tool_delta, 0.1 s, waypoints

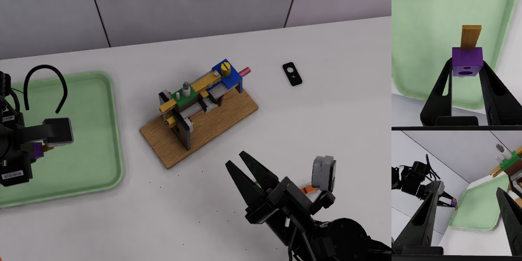R 63 670 201, -65 -14 75, 40 78 48, 61. L -298 772 256, 6 97 22, 21 21 -96, 26. Camera 912, 0 93 36, 100 0 0

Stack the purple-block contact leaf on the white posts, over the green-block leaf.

R453478528501502525501 L539513474506523491474
